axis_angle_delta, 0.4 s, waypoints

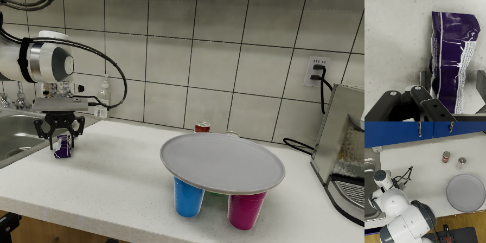R 531 230 15, -1 1 -100, -64 77 1, 57. Camera -28 -254 333, 94 16 -30, 19 -98 9

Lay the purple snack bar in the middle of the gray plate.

position: -0.1 -0.1 0.2; rotation: -0.83 -0.21 0.52 0.9; gripper: 0.0
